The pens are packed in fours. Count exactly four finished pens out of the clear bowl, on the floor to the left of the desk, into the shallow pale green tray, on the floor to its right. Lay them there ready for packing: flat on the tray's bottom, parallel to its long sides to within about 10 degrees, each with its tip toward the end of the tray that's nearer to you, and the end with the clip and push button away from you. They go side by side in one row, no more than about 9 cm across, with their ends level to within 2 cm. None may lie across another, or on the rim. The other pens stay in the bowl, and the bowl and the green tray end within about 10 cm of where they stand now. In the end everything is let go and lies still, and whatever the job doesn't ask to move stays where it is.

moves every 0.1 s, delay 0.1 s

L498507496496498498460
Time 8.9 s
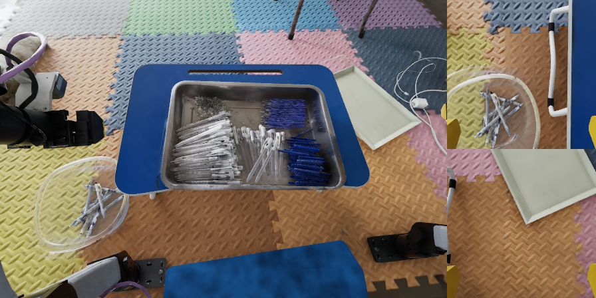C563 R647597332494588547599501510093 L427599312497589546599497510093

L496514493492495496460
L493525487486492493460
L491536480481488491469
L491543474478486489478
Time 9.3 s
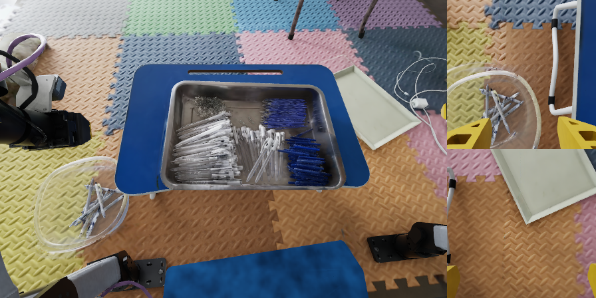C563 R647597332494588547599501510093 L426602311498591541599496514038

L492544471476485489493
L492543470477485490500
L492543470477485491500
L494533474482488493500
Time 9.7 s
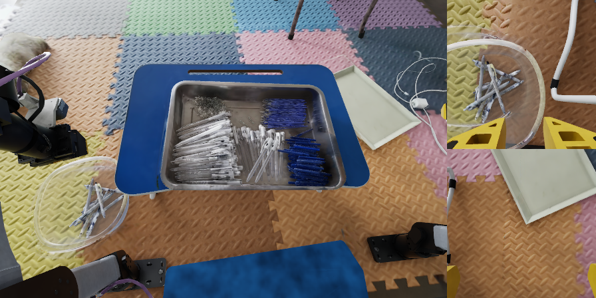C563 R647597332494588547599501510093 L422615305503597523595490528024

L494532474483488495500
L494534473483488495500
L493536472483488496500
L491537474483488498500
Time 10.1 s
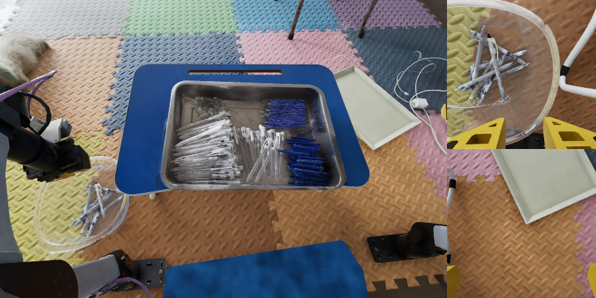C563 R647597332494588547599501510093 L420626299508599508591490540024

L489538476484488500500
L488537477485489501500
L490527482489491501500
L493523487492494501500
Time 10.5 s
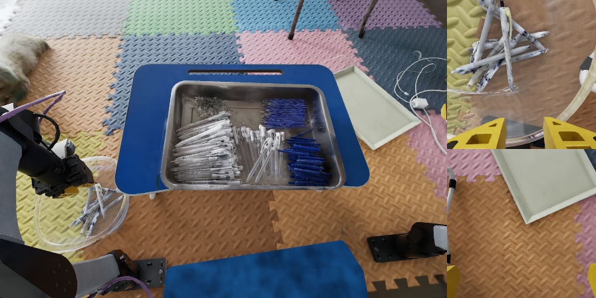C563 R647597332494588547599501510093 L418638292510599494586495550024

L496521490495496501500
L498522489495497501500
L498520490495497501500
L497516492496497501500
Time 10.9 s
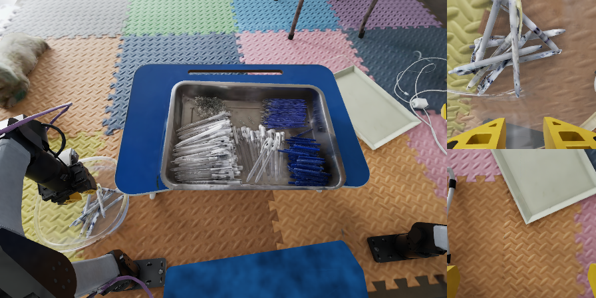C563 R647597332494588547599501510093 L417645290510599491585497552024

L498512492497497501500
L498511492496497500500
L499510491496497500500
L499510491496497500500
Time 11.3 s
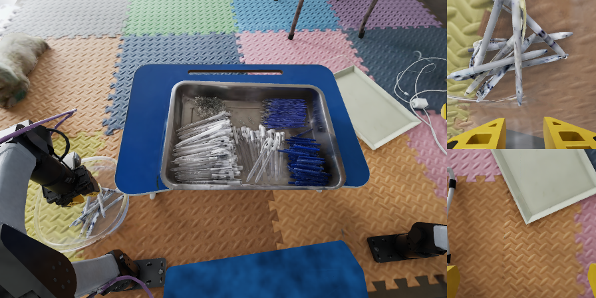C563 R647597332494588547599501510093 L417649290509599491585497553024

L500511490495497500500
L500508491495498500500
L500505492496498500500
L500503492496498500500
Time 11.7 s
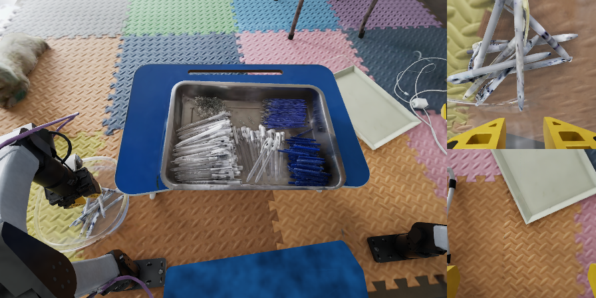C563 R647597332494588547599501510093 L417651289508599491584498554024

L501503491496498499500
L501502490495498499500
L501502490495498499500
L502502491495498499500
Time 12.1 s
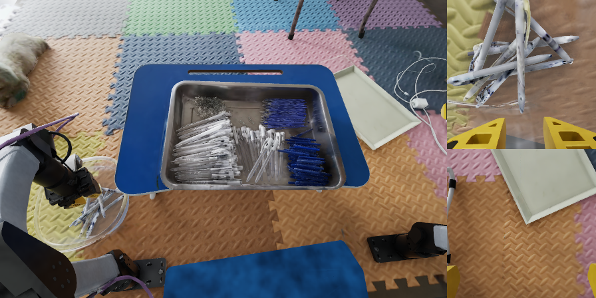C563 R647597332494588547599501510093 L416651289508599491584498554024

L502501492496499499500
L503500493497499499500
L503499494
L503499495
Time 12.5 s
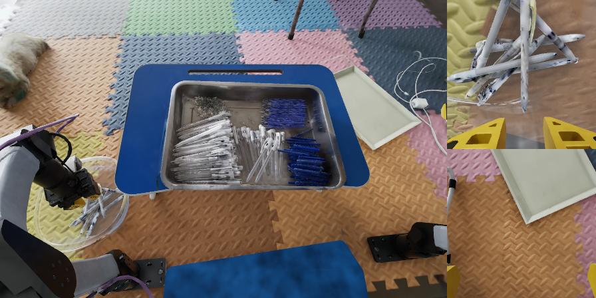C563 R647597332494588547599501510093 L416652288508599489583500555024

L502499497
L501499498
hold
hold
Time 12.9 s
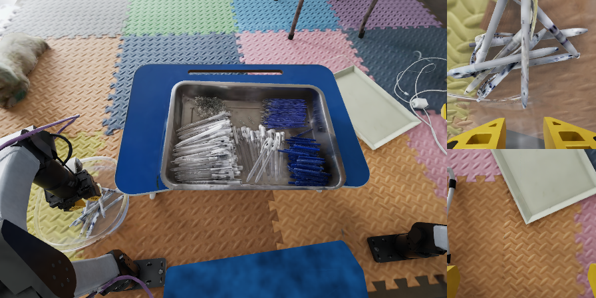C563 R647597332494588547599501510093 L417652287509599487583500555024

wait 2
L502511498500501500500
L504522496
L502521498
L498520506505502503500
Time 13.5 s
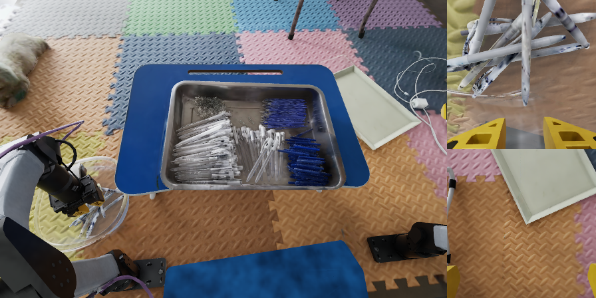C563 R647597332494588547599501510093 L419656283512598482583500555024

L494518511507503504500
L495520510506503504500
L494516511506503504500
L493510513506503504500
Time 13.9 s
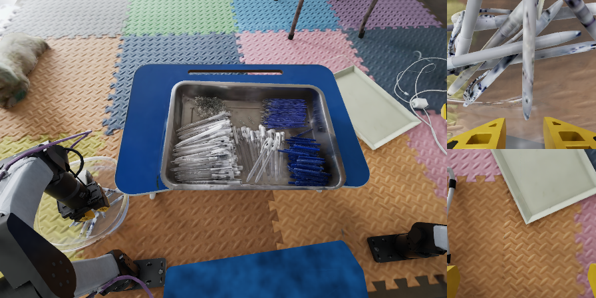C563 R647597332494588547599501510093 L420662281512598482583500555024

L493505514506503503500
L494503513505503503500
L495503511505503502500
L496502510504503502500
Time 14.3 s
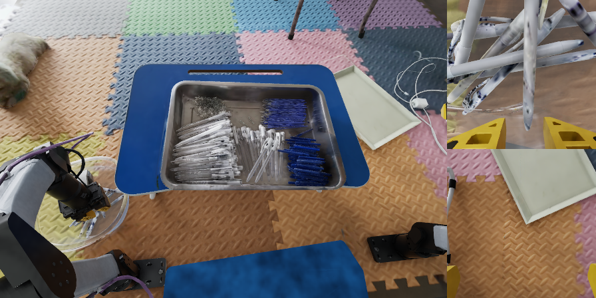C563 R647597332494588547599501510093 L419663282511598484583500555024

L496502510504503502500
L497506508503503501500
L498508505502502501500
L500511502
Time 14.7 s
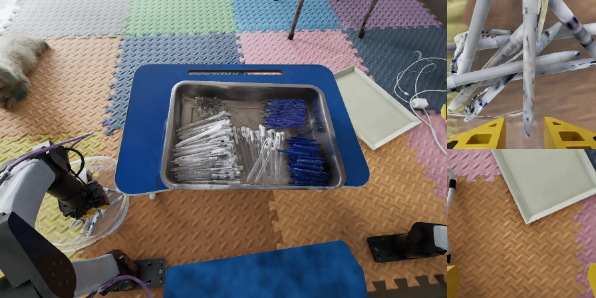C563 R647597332494588547599501510093 L418664284509599486584500555024

L500509501
L500508501
L500508502
L500508501
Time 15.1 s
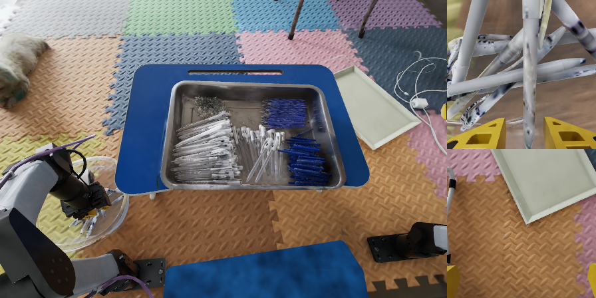C563 R647597332494588547599501510093 L418666284509599487584500554024

L500507501
L500505501
L500503501
hold
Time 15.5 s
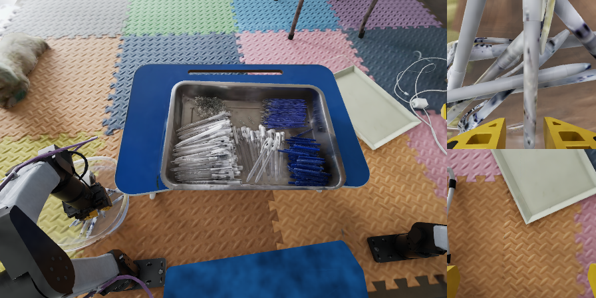C563 R647597332494588547599501510093 L418668284509599487584500554024

hold
hold
hold
hold
hold
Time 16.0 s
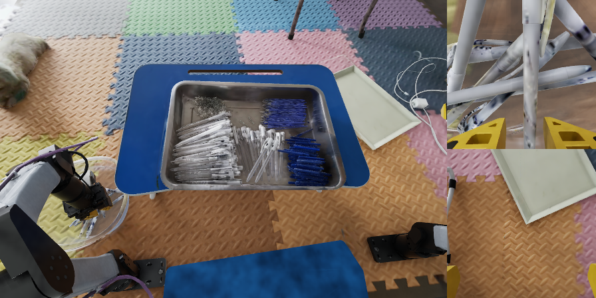C563 R647597332494588547599501510093 L418668284509599487584500554024

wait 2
L501500500500500500477
L500501499500500500477
L500501499500500500492
L500501499500500500494
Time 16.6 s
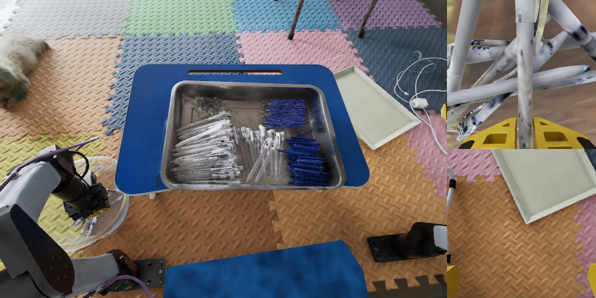C563 R647597332494588547599501510093 L418668284509599487585500553008

L500500499500499500494
L500499499500499500494
L500494499
L499490500
L498473501
L497456502
L496440503
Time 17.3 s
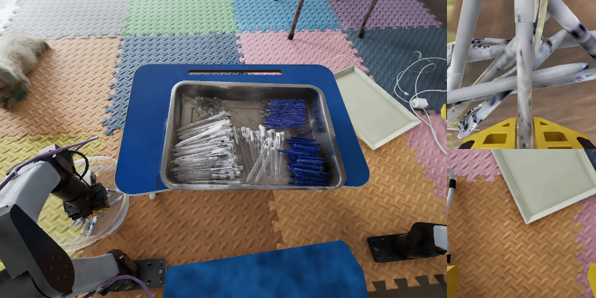C563 R647597332494588547599501510093 L418667285509599486585500553008

L497432500
L501438494
L504447490498500498494
L506462487497500498494
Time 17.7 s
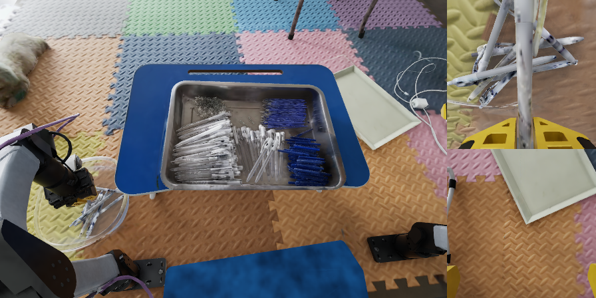C563 R647597332494588547599501510093 L415650289507599490585500553007

L505470487497499498494
L504478489
L503482492
L502485493
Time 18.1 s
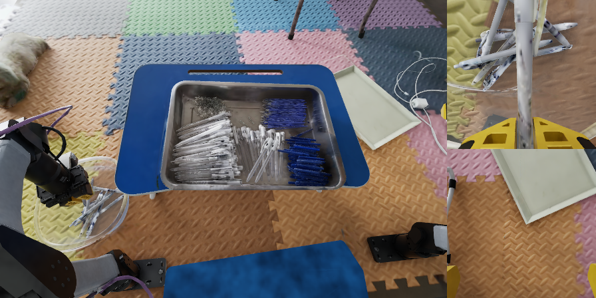C563 R647597332494588547599501510093 L416645287509599486585500553007

L501486495
L500486496
L500486496
L500488497
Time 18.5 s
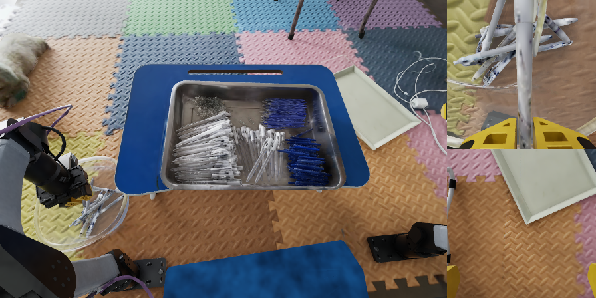C563 R647597332494588547599501510093 L417644287509599486585500553007

L500492497
L500496498
hold
hold
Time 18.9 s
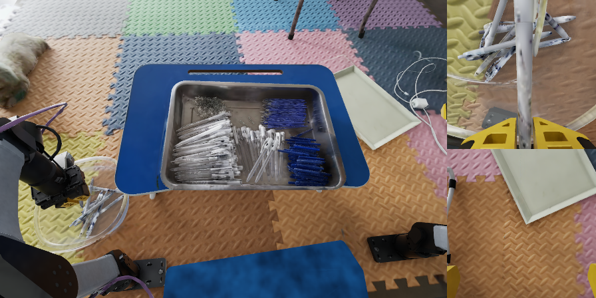C563 R647597332494588547599501510093 L417641286509599487585500553007

hold
hold
R493498500499499503460 L502495502504498498494
R486497499498498507460 L504488503507495495494
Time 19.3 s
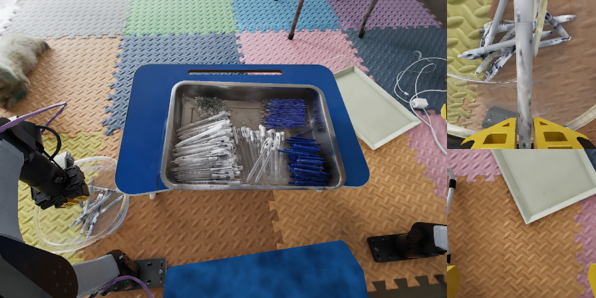C563 R647597332494588547599501510083 L417641286509599487584500554007

R475494498497497512474 L508477506513491492494
R466490497496496517494 L514469509518489490494
R458487495495496520500 L520463511521488489494
R456486493494496522500 L525460513523488488494
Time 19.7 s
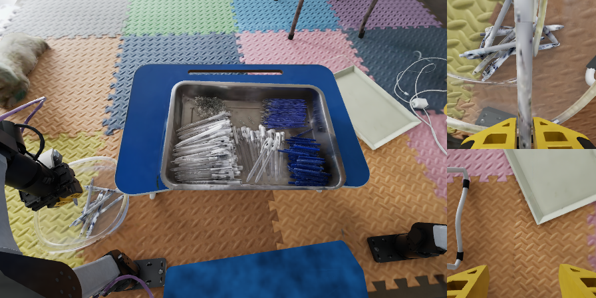C563 R641596333485588545599510513048 L416634287512599499580491560007

R456488492493496522500 L527459514523489488494
R458488492493496521500 L529459515523490488494
R466490492494497517500 L524468514518492490494
R469489492494497516500 L526468514517494491494
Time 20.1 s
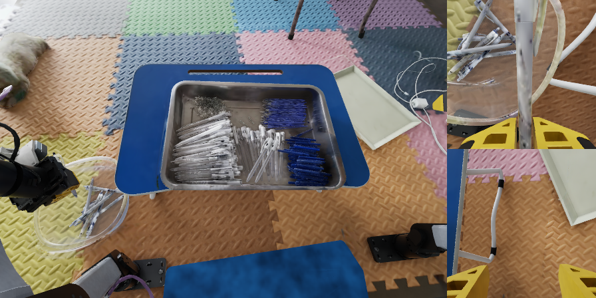C563 R630594333468586540595527517048 L422622289516596522573474563007

R470489492494497516500 L527467515517495492494
R469488493494496516500 L530463516519496492494
R468489493494496516500 L534461516519498493494
R468489493494496515500 L536461516517500492494
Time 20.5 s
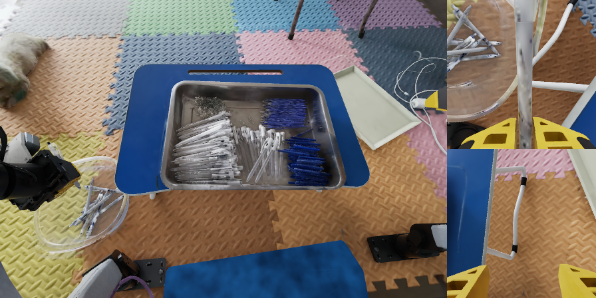C563 R622592332457583536590539519048 L428611291516591537569462562007

R469488493494495515500 L538463516515501492494
R476489494495496512500 L528473514511501492494
R476489495495496513500 L529475513508501492494
R475489494494496513500 L532474514507502492494
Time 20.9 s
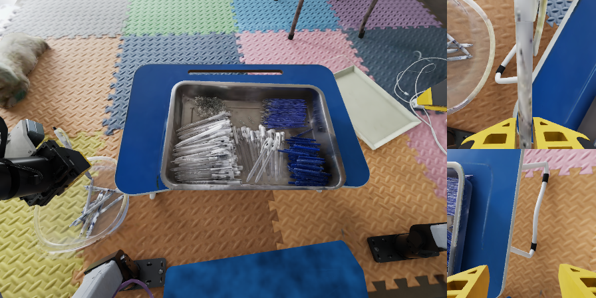C563 R615590331447579531585549521048 L438602293520586547569454555007

R471487493493495514500 L539470516507505492494
R476488494495496512500 L528478514506502493494
R476488494494495512500 L527482514503501493494
R475487494494495512500 L529484516501502493494
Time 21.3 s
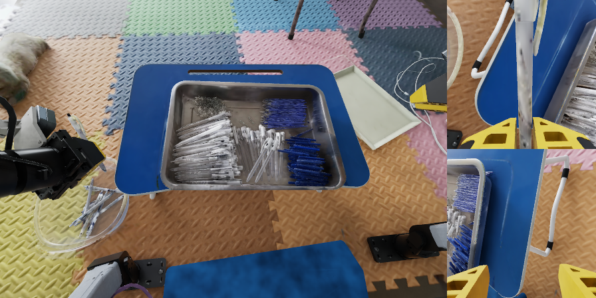C563 R609589331439575525579557522048 L448593294527582551570447548007

R471487495493494513500 L537479519502504493494
R476489494494495511500 L527484517502502495494
R477488494494495511500 L528487518501500495494
R475486494494495512500 L532488520502500495494
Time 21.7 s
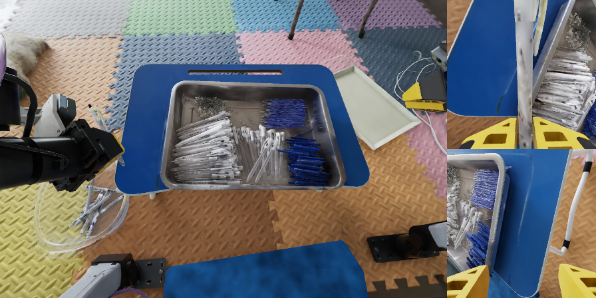C563 R603587330432571519573564522048 L459588296534580549571444543007

R471485495494493513500 L540486522502502494494
R476487495495494511500 L530488523503500495494
R476487496495494511500 L531487526506498494494
R475485496495494512500 L537486527507498494494
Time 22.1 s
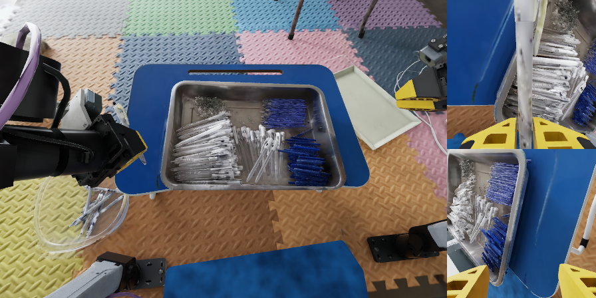C563 R597586329426567511567570522048 L469586296539581544571443541007

R471484497494493513500 L547485528508499492494
R476485498496494511500 L537486529508498493494
R476485498495494511500 L538487530509496491494
R475485497495494512500 L542486529510496489494
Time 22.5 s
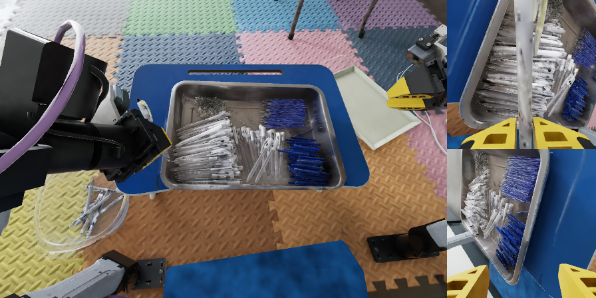C563 R590585328422562504561576522048 L479585298543580543571441539007

R471483497495492513500 L552486528511497488494
R477486498496494511500 L543490528509496489494
R477485498496493511500 L544494530508495488494
R477484497495493512500 L548495529509495486494
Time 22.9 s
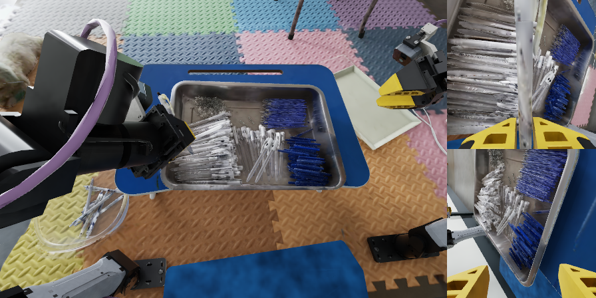C563 R584583328417556497555581521048 L490582300548574547567434535007

R473483497494491513500 L556494527510496484494
R478485497495493511500 L548492525509496486494
R479485497495493511500 L548488526510495484494
R479484496495493512500 L551488526511494482494
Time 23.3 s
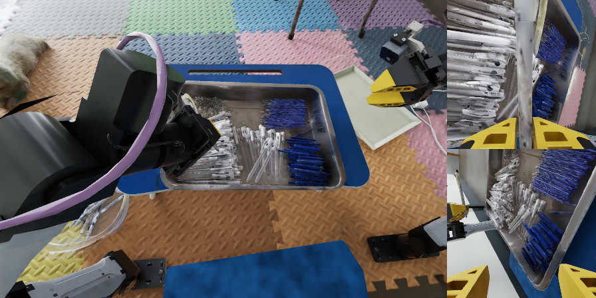C563 R578581328414550490548586521048 L501583302553568550561428533007

R476483496495491513500 L560492524511495480494
R481485496495492511500 L549491523510496483494
R480485497495492511500 L550487524511495481494
R480484496494492512500 L552485523512495479494
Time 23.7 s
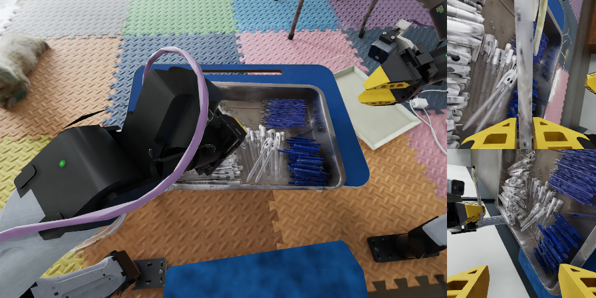C563 R573580328412544483540589520048 L512584305558560555553421531007

R477483494493491513500 L559487520512496477494
R474484494493490514500 L562488520513496476494
R473484495493490514500 L560485520513495475494
R473485495494490514500 L555482519513495476494
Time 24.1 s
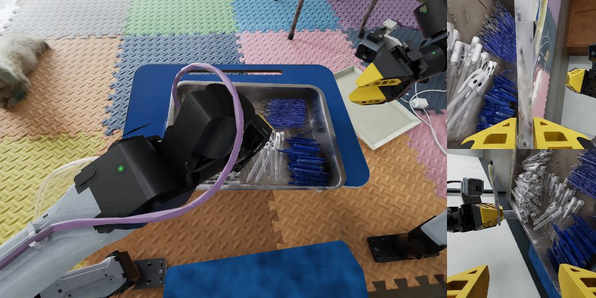C563 R567578327410535474532593517048 L525585308564548560541413526007

R480485497495492512500 L543481516512496479494
R481488495496494509500 L537481514511496480494
R482491495497496507500 L533484511510497482494
R481493493497496506500 L532486509509498483494
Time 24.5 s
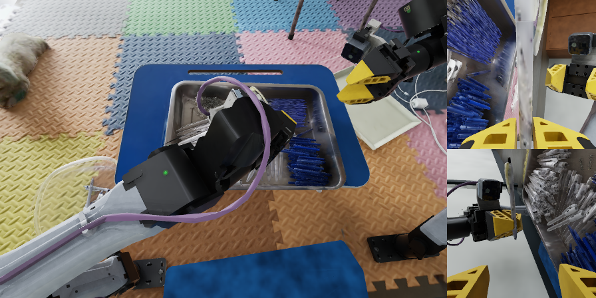C563 R561577326409528468524596516048 L535583311568535565529406519007

R484494492497497505500 L530490508508498485494
R488489491499498506500 L526491507507498487494
R492486491500498506500 L524491506506498487494
R494482489502498506500 L523493505506499488494
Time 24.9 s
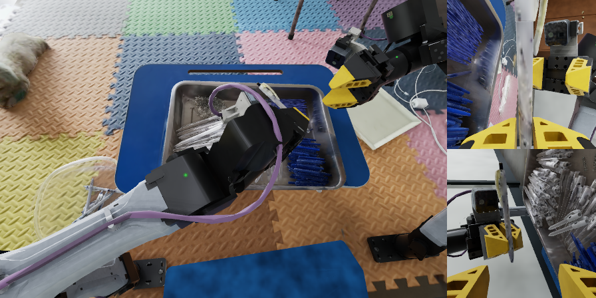C563 R555581326410526466524596511048 L541582312569526568522404515007

R494480488503497506500 L522495504506499489494
R494482487502497505500 L522496504505499489494
R496484488502498505500 L520496503505500490494
R499485489501498504500 L517496502504500491494
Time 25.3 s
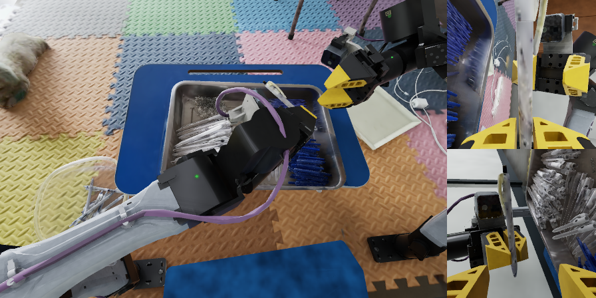C563 R553580325410525465522597512048 L544581313569521569518402512007

R501485490502498504500 L514497502503500492494
R502484491502498504500 L513498501503500493494
R502484491503498504500 L512499501503500494494
R502484491503498504500 L513500501503500494494
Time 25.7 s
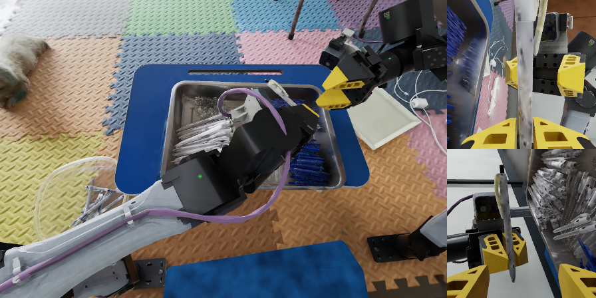C563 R552580325410525465522597511048 L545580313569519569516402511007

R502484491502498504500 L511499501502500494494
R502486492502498504500 L507493501502500494494
R502490495501499503500 L503487501503500493494
R501495498 L501485501503500494494
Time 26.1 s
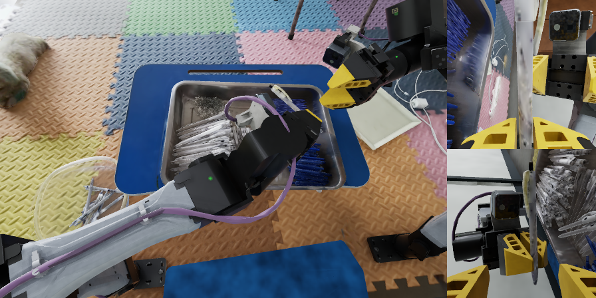C563 R553577323409523465519597514048 L548583314570519569515402511007

L500490500502500496494
R499503501 L499494500
R499504501 L499497499
R499504501
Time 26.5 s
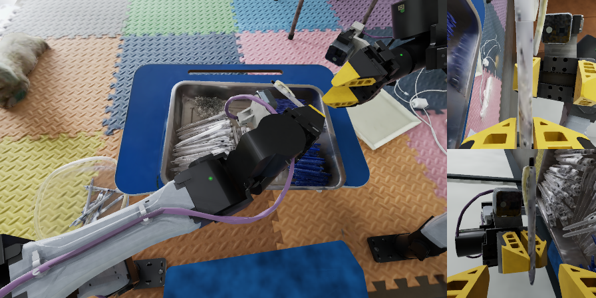C563 R553575323409522465517597514048 L548580314570514570511401509007

R500504501
R500504501
R500504501
R500503500
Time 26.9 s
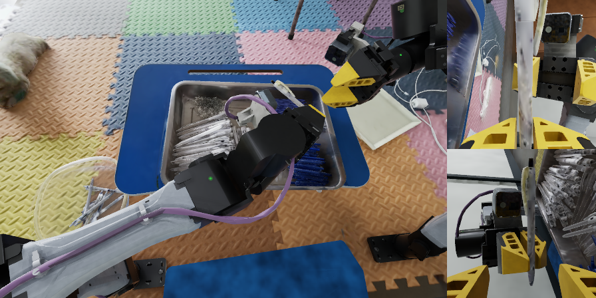C563 R553575323409521465518597514048 L548580314570514570510401509007

R500503501
hold
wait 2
R490504502
R481508503
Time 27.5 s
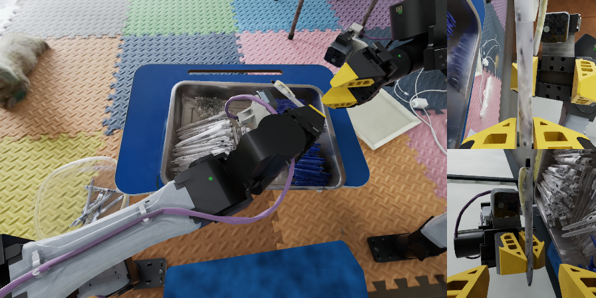C563 R553576323409522465518597514048 L548580314570514570510401509007

R481508503
R479509504
R479509507501503499500
R478511508501504499500
